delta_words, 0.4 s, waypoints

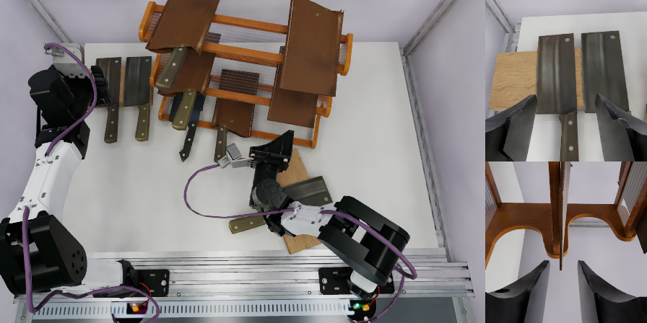R 122 719 302, 18 -3 98, -2 -100 -3, 30. L -380 687 444, -8 34 94, 99 9 5, 59. Camera 885, 1 95 31, 100 -1 0

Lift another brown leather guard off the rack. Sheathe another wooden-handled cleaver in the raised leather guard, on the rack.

R right 0 tipaway 0 close 1 L left 9 down 71 near 2 tipnear 6 tipright 2 open 1
